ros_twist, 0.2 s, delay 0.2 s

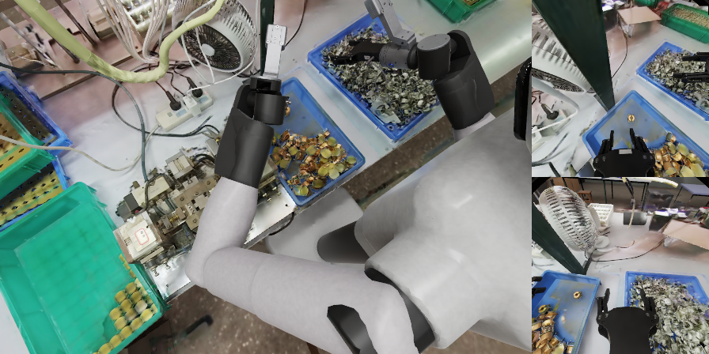R 466 -229 129, 80 10 -59, 14 -99 2, 70. L 463 21 94, 42 -37 -83, -66 -75 0, 38. Camera 110 279 736, 26 -17 -95, -55 -83 0

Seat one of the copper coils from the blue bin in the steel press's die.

right_twist: {linear: {x: 0.000, y: 0.000, z: 0.000}, angular: {x: 0.00, y: 0.00, z: 0.00}}
right_gripper: {position: 0.070}
left_twist: {linear: {x: -0.001, y: -0.097, z: -0.140}, angular: {x: 0.10, y: 0.18, z: 0.04}}
left_gripper: {position: 0.037}
